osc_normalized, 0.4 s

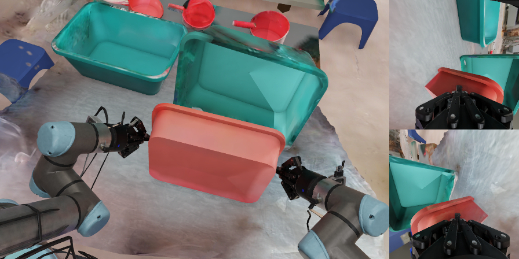R 429 -221 187, 55 47 -69, -66 -26 -71, 0. L 423 185 191, 58 -47 -67, 65 -24 72, 0. Camera -6 1 956, 55 6 -84, 24 -97 9

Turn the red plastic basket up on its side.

[-0.074, 0.000, -0.004, 0.001, 0.089, 0.000, 1.00, -0.073, 0.000, -0.002, -0.003, 0.091, -0.002, 1.00]
